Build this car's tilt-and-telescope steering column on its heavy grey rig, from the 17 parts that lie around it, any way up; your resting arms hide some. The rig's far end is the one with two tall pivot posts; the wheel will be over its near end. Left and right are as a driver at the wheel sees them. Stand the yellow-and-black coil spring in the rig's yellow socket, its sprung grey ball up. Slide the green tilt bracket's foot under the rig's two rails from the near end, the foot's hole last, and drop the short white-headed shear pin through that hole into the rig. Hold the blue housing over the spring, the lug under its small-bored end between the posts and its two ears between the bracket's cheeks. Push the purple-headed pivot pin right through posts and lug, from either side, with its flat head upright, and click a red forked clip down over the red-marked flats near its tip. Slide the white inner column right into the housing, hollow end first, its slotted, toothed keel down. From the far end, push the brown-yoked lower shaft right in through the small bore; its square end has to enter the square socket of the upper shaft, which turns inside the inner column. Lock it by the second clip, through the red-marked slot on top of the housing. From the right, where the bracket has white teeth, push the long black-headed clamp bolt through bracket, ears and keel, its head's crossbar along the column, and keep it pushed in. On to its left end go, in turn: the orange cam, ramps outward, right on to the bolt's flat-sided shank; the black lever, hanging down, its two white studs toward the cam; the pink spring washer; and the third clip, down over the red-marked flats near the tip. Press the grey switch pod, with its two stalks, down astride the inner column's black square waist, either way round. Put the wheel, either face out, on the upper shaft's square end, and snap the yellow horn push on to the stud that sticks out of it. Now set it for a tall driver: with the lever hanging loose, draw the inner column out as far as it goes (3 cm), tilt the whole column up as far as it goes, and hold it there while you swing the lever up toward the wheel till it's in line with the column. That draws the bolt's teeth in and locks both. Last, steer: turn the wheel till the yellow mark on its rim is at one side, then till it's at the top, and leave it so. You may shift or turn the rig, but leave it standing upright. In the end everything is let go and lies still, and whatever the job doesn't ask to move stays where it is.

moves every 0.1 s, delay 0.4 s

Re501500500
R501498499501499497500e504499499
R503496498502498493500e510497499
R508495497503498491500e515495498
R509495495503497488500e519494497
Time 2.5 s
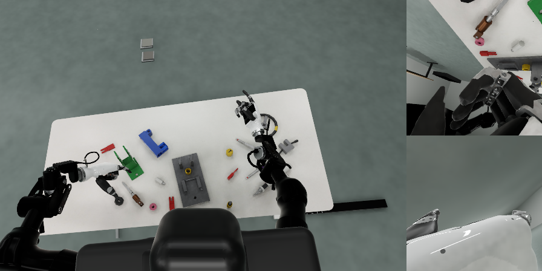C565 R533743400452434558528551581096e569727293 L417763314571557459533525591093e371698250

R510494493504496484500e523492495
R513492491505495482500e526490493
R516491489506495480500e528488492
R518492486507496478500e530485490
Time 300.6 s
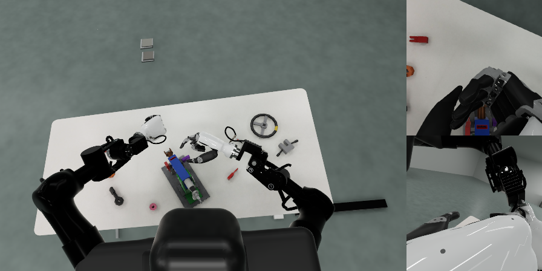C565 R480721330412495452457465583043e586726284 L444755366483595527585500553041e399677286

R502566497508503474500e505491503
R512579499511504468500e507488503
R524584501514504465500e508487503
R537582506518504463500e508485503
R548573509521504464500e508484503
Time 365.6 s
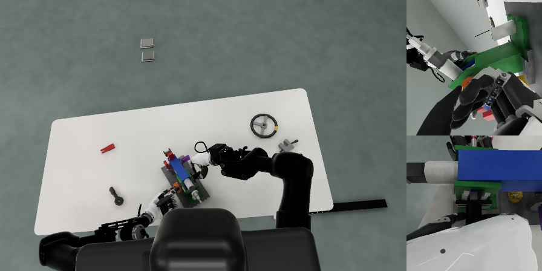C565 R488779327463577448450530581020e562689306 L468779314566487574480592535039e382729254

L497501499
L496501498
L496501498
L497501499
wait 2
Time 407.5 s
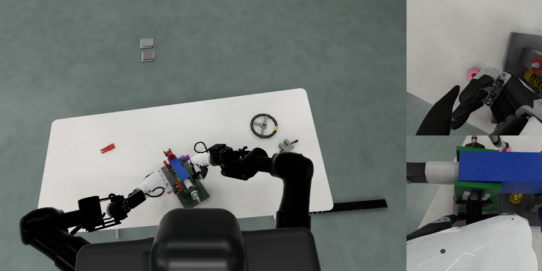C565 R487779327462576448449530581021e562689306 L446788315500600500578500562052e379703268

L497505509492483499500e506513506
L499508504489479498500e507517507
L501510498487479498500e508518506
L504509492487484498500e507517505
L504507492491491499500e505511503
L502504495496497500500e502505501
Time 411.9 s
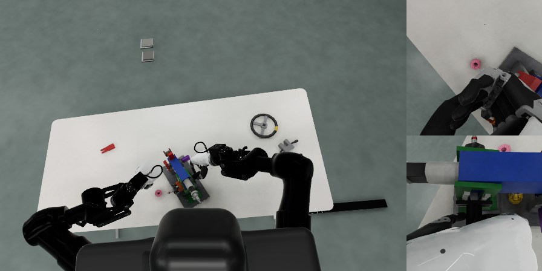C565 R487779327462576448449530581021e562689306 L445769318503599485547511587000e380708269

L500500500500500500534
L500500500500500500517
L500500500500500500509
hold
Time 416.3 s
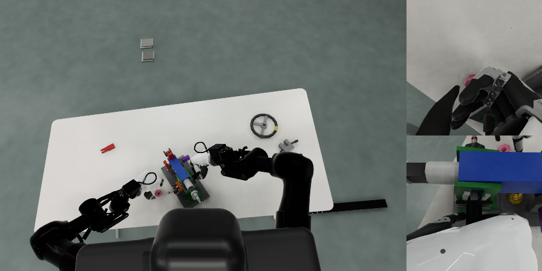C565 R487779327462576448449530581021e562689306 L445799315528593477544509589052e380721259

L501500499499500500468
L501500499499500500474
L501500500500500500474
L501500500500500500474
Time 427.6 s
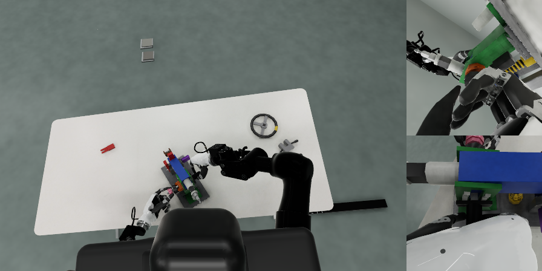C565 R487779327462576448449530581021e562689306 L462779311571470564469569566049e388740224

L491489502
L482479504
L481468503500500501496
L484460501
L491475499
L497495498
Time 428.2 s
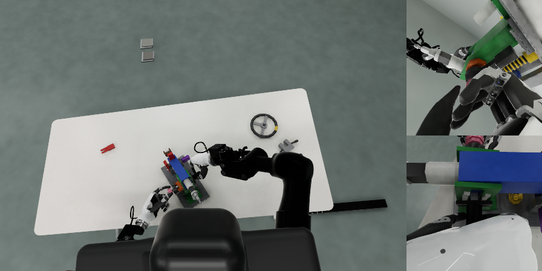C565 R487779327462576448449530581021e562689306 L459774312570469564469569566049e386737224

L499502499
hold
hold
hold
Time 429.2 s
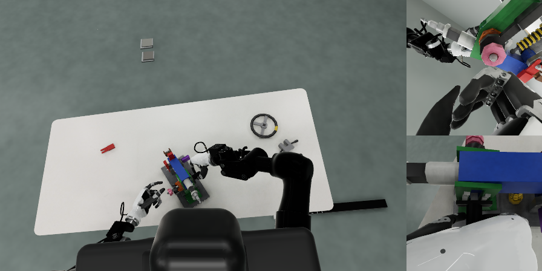C565 R487779327462576448449530581021e562689306 L455765313572471563469567567049e381730225

L496513529512511518500e503508522
L492517533511512521500e504508526
L487521537510512525500e505506529
L481524540509511527500e505505531
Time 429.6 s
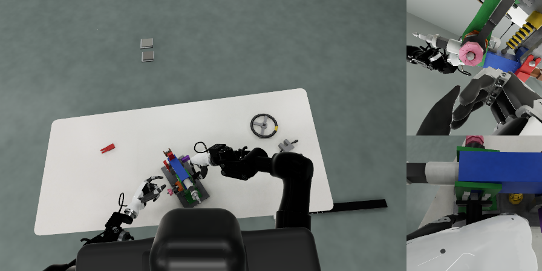C565 R487779327462576448449530581021e562689306 L455768319582476551467553578049e381732230

L473526543507509529500e506503533
L464526545504507531500e507501535
L456524546502506531500e508498535
L448521546500503531500e508496536
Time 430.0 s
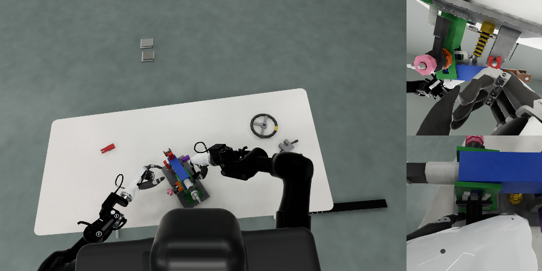C565 R487779327462576448449530581021e562689306 L450779333595505531469526591049e383734242

L441515544497500531500e509493535
L437508539496498530500e509491533
L436502533495497528500e510490531
L436497527493495525500e510489529
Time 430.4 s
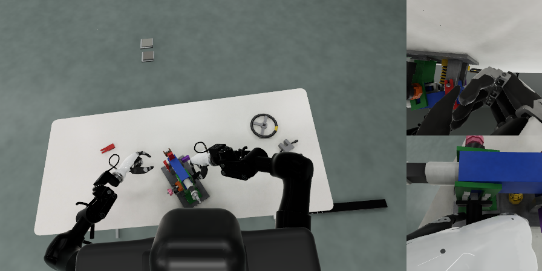C565 R487779327462576448449530581021e562689306 L434790348587543523469511595049e385734253

L441492521493494522500e510488527
L447489515494494520500e509488523
L455488510494494516500e508489519
L464488506495495512500e507491515
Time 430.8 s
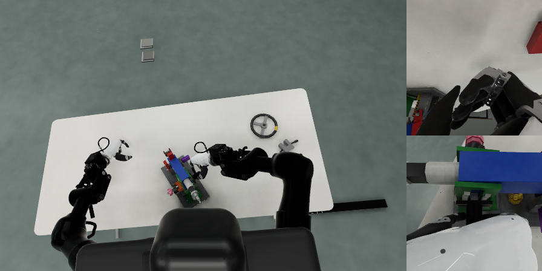C565 R487779327462576448449530581021e562689306 L403795363555581520462503593049e389730266

L475489504497496509500e505493511
L487494502498497505500e503496507
L496498501e502498504
hold
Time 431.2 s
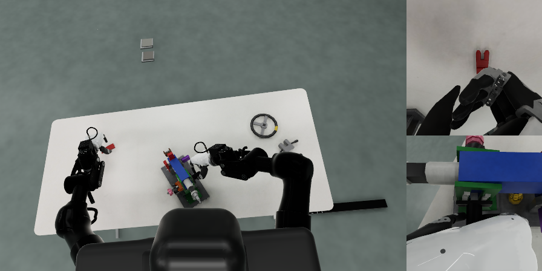C565 R487779327462576448449530581021e562689306 L382791367531594516454500589049e392726274

hold
hold
hold
L503506501
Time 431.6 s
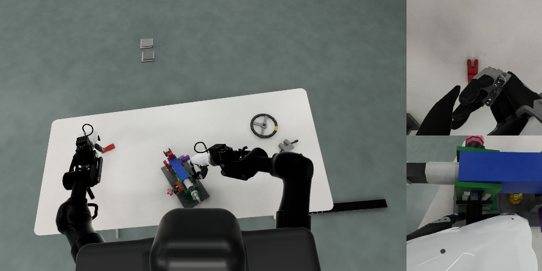C565 R487779327462576448449530581021e562689306 L379790368527595516452499588049e393725276

L504512502
L506514503
L506514503
L505509502
L505509502
L504511503
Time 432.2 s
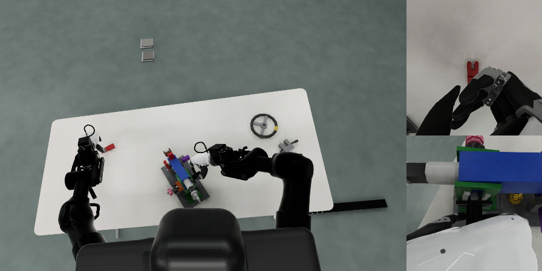C565 R487779327462576448449530581021e562689306 L379794368527595515451499587049e395726277

L506513503
L506511503
L506511503
L504507502500501500479
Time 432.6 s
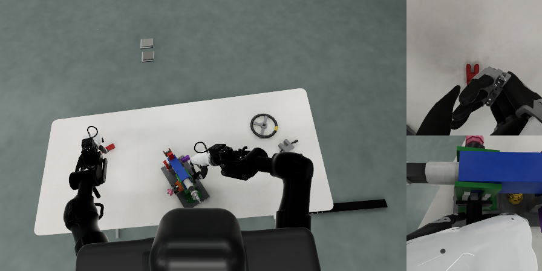C565 R487779327462576448449530581021e562689306 L381798369527595515451499587049e399727279

L504504501500501500479
L501501501500501500468
L501501501500501500475
L501500501500500500484
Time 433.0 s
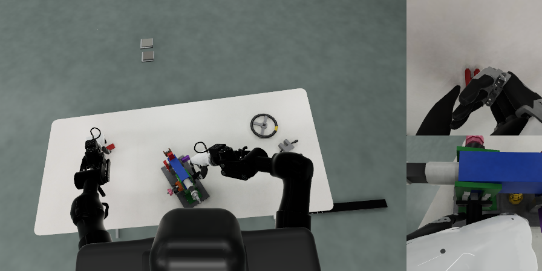C565 R487779327462576448449530581021e562689306 L382802370527595515452500588036e402727282

L501500500500500500484
L500486500500500500484
L500472500
L505463493
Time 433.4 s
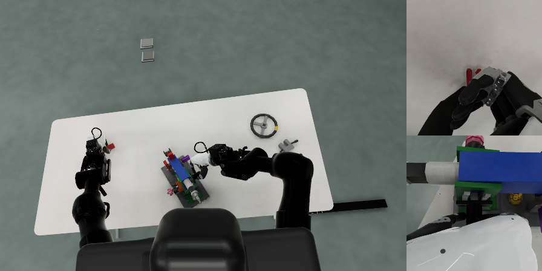C565 R487779327462576448449530581021e562689306 L383803370527595515452500588021e402727282

L513462486
L507479488
L498496494
L497502497
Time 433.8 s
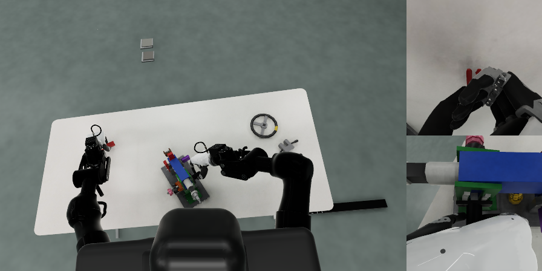C565 R487779327462576448449530581021e562689306 L385793370528595515452500588021e398727279

hold
hold
hold
L504502499501500498490e499502498
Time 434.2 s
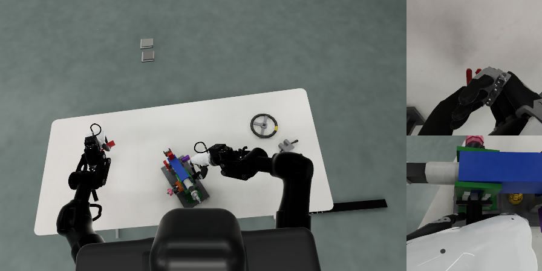C565 R487779327462576448449530581021e562689306 L387788367527595515452500588021e393727274

L519507496502502492490e498506492
L538513491503504484490e496512485
L554515484505505476490e495517477
L564511478507505471490e494520468
L567503471508505468490e494521462
L565490466508503466490e495520457
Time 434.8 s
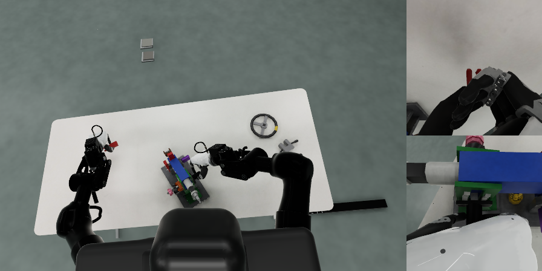C565 R487779327462576448449530581021e562689306 L396790365539590517455503589021e392730270

L557477463509501465490e495517454
L547466462509499466490e496512452
L535459463509497468490e497508452
L524457466508496471490e499504455
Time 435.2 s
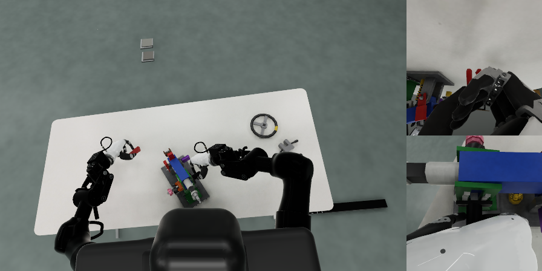C565 R487779327462576448449530581021e562689306 L424787356577559523464511593021e390737257

L513459469506495475490e500501459
L506464474505495480490e500498466
L503474479504496486490e500497474
L501486487502498492490e500498484
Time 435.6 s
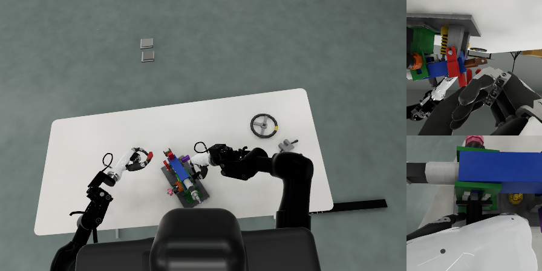C565 R487779327462576448449530581021e562689306 L440768343594511532467514593021e388741239

L500496495500499497490e500499494
hold
hold
hold
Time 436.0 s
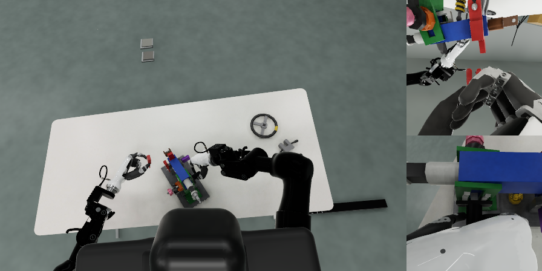C565 R487779327462576448449530581021e562689306 L441755335592488537465516592021e388740229

hold
L505505495500499498490e504502495
L518515482498496495490e513508482
L532521467497493490490e526513467
L537517459497489486490e536513456
L532508459497485485490e541508452
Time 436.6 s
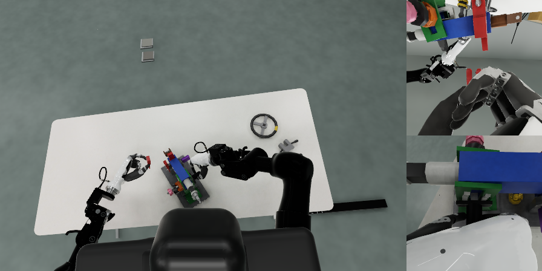C565 R487779327462576448449530581021e562689306 L441756334592487538464516592021e389741226

L522498467498485487490e538502458
L511495480499489491490e527499472
L503497492499495496490e512499488
L500499498
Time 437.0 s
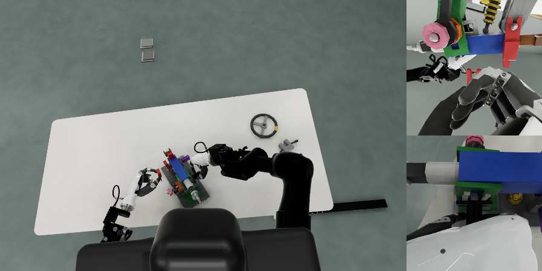C565 R487779327462576448449530581021e562689306 L455762319582476552454525585021e399744213

hold
hold
hold
L499501500
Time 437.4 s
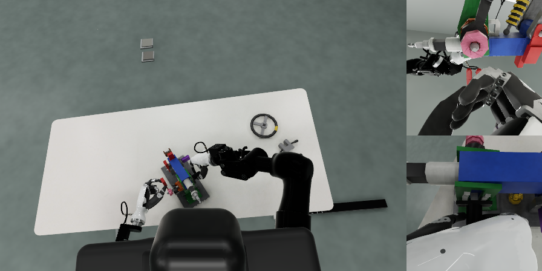C565 R487779327462576448449530581021e562689306 L457761314575470559448530580021e407744204

L499502499500501499490
L499503498
L498504498500501499490
L498504498
L498504498
L499504498
L499504498
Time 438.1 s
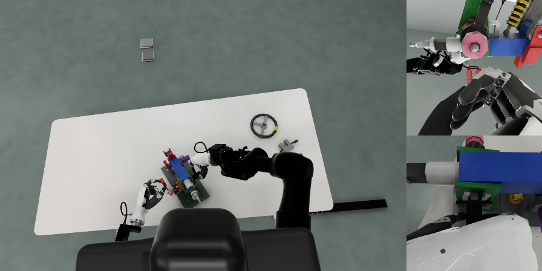C565 R487779327462576448449530581021e562689306 L457762314575469559450531581021e407744204

L499504498
L499504498
L500504498
L500504498
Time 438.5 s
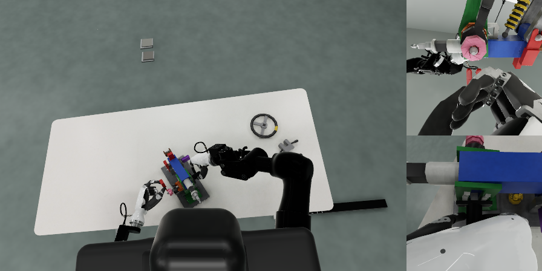C565 R487779327462576448449530581021e562689306 L456763313575469559450531581021e406744204

L501504498
L501504498
L501503499
L501503499
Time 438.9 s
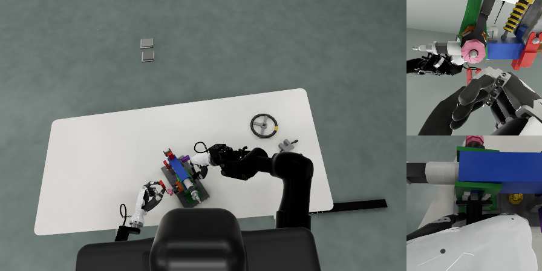C565 R487779327462576448449530581021e562689306 L455765312575469559449531581021e406744204

L502503499
L502503499
L502503499
L502503500
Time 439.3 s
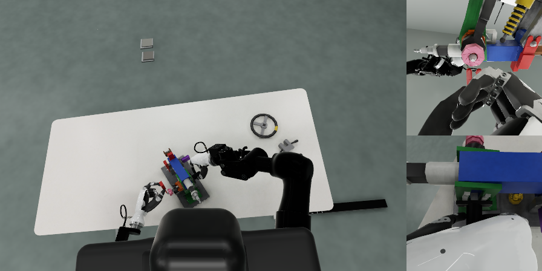C565 R487779327462576448449530581021e562689306 L455766312575470559449531581021e407744203

L503503500
L504501501
L504499502
L503499502
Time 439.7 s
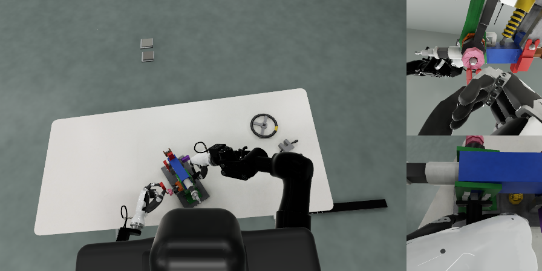C565 R487779327462576448449530581021e562689306 L456767312575470559449531580021e407744203

L503500502
L503500502
L503500502
L503499502
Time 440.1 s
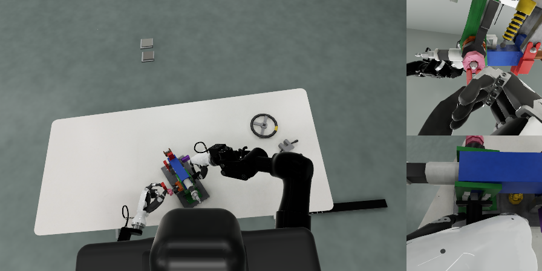C565 R487779327462576448449530581021e562689306 L457768312575469559450531581021e408745204

L503499502
L502499502
L502499501
L500500500
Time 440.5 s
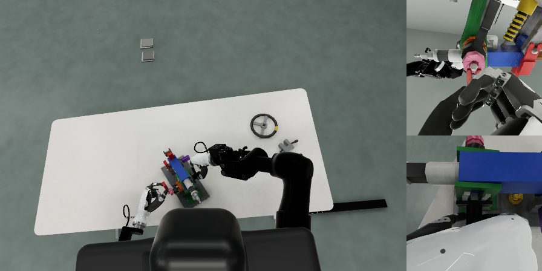C565 R487779327462576448449530581021e562689306 L458768312575469559450531581021e408745204

L498500499
hold
hold
hold
hold
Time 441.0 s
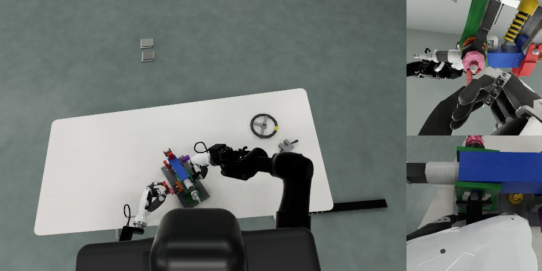C565 R487779327462576448449530581021e562689306 L458768313575469559450531581021e409745205

L500500500499501499490
L500500499498502498490
L500501499
L500502500
L501502500
L501501500
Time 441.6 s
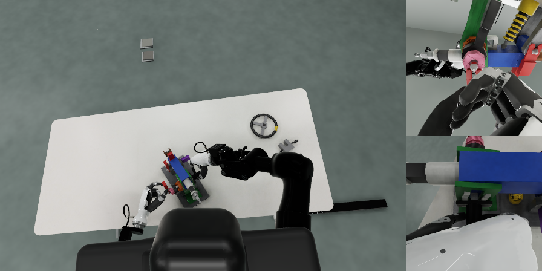C565 R487779327462576448449530581021e562689306 L458768312575469558451533581021e408745205

L501501500
L501502500
L502502500
L502502500
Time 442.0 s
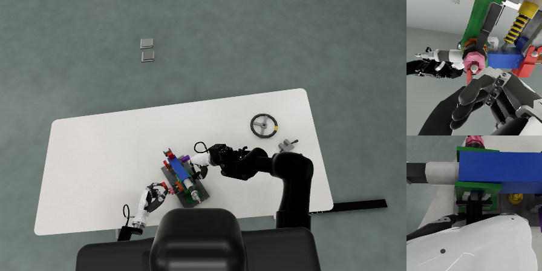C565 R487779327462576448449530581021e562689306 L458769312575469558451533581021e408745205

L502503500
L501503499
L501503499
L501503499
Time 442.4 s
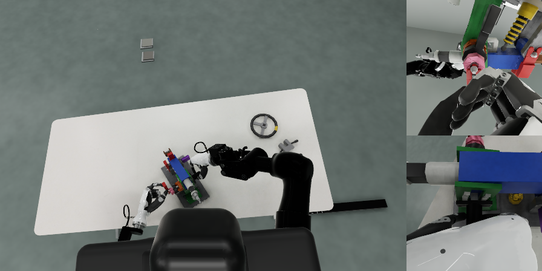C565 R487779327462576448449530581021e562689306 L458769312575469558451533581021e408745205

L501504499
L501505499
L502505499
L502505499
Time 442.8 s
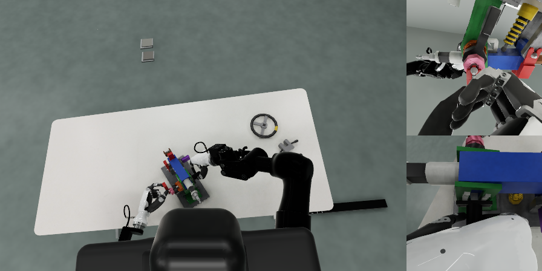C565 R487779327462576448449530581021e562689306 L458769312575469558451533581021e408745205

L501503499
L501502499
L501503500
L501504499
